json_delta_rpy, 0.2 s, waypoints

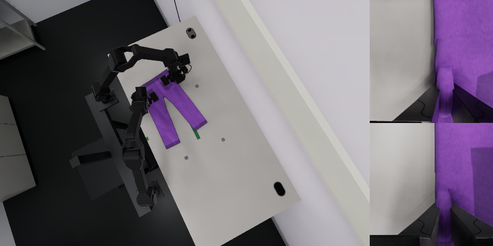R 186 221 20, -7 45 -89, 99 12 -2, 12. L 444 267 18, -2 -9 -100, -99 -11 3, 12. Camera 319 -130 879, 5 11 -99, 89 -46 0

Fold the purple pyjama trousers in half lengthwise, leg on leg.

{"right": {"position": {"x": -0.3, "y": -0.1, "z": 0.3}, "grip": 0.41}, "left": {"position": {"x": 0.0, "y": 0.4, "z": 0.1}, "grip": 0.42}}
